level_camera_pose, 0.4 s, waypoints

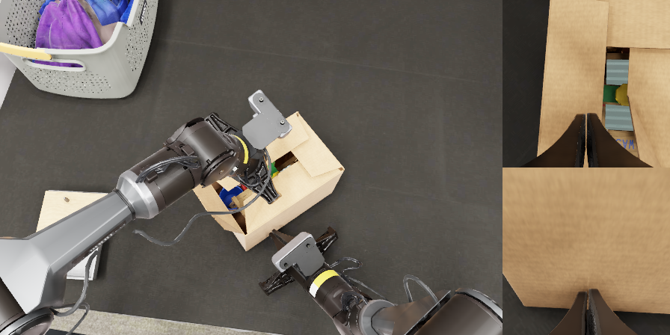R 47 814 178, -53 51 68, 79 0 61, 0. L 7 673 278, 28 90 33, 61 10 -79, 0. Camera 854, 0 93 36, 100 0 0
R512704294447551568579500561000 L502668320528590533561510421000

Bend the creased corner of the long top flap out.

R510703294446550568578500563000 L493665310523590536561515422000
